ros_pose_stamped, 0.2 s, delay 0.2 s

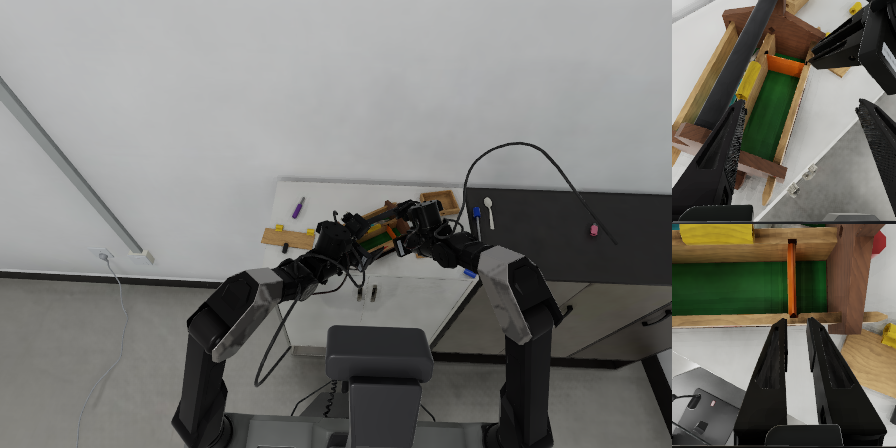R 449 -107 84, 58 30 -76, 46 -89 1, 15. L 398 -17 148, 65 -62 -44, -68 -73 1, 69. Camera -84 50 927, 56 2 -83, 3 -100 0
right_pose: {position: {x: 0.4495, y: -0.1070, z: 0.0840}, orientation: {x: -0.910, y: -0.224, z: -0.340, w: 0.080}}
right_gripper: {position: 0.0152}
left_pose: {position: {x: 0.3983, y: -0.0165, z: 0.1478}, orientation: {x: 0.790, y: -0.309, z: 0.491, w: 0.197}}
left_gripper: {position: 0.0690}

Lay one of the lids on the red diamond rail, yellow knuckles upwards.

right_pose: {position: {x: 0.4181, y: -0.1435, z: 0.1020}, orientation: {x: -0.896, y: -0.178, z: -0.401, w: 0.070}}
right_gripper: {position: 0.0345}
left_pose: {position: {x: 0.3982, y: -0.0166, z: 0.1477}, orientation: {x: 0.790, y: -0.309, z: 0.491, w: 0.197}}
left_gripper: {position: 0.0699}
